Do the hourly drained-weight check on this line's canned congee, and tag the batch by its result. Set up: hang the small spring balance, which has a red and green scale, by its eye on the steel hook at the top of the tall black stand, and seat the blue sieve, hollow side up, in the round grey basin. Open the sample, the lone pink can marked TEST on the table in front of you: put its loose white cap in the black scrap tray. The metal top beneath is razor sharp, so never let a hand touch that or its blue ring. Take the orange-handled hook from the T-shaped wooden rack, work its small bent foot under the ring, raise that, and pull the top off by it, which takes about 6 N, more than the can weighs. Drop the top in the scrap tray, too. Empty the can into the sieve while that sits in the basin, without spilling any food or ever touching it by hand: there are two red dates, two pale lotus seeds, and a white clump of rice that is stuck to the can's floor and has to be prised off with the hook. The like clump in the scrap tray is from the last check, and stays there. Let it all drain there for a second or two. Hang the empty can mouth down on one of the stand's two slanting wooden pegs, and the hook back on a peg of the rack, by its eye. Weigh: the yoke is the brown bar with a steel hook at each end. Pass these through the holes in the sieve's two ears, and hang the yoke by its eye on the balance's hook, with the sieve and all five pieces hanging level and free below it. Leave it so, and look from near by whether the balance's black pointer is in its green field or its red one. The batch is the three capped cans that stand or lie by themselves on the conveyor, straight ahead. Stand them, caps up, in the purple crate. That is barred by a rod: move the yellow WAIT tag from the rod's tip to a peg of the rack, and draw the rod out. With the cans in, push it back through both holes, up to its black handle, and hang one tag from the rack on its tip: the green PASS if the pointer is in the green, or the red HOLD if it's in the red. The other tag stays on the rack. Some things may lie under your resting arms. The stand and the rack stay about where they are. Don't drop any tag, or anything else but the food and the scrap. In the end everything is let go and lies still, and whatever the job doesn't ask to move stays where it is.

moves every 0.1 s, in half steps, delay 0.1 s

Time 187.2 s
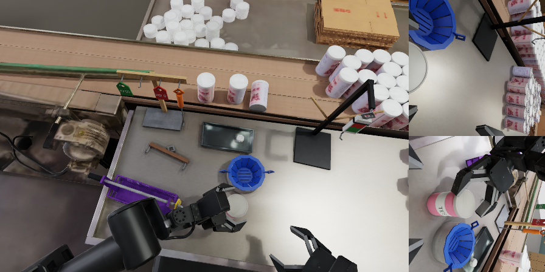C564 R547660251437550560569500572082e634569204 L528669275583550524528499404087e410644220

L502500502500500500488
L502498500500500500488
L502498500500500500488
L502500500500500500488
L502498500500500500488
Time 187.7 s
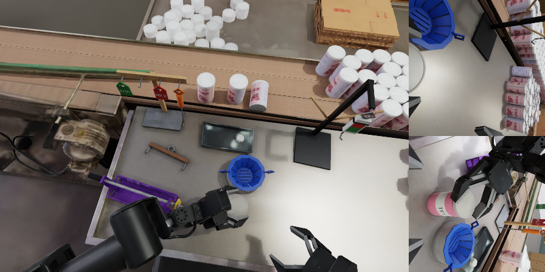C564 R547660251437550560569500572082e634569204 L529670275583550524528499404067e410644221

L502498500500500500488
L500498500500500500488
L500498500500500500494
L500498500500500500494
L502482500500500500494
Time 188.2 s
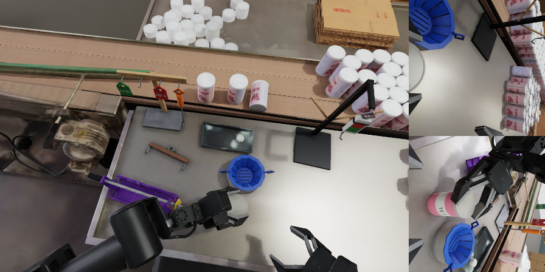C564 R547660251437550560569500572082e634569204 L529670275583550524528499404064e411645221

L502468500500500500504
L503446503
L501438506
L501456506
L501482504
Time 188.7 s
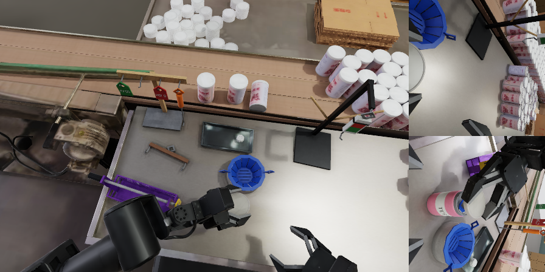C564 R547660251437550560569500572082e634569204 L529660275583550523527499404064e413645223

hold
hold
L492498522500494500500
L484498542500488500500
L471502574500480500500
L461504594500476500500
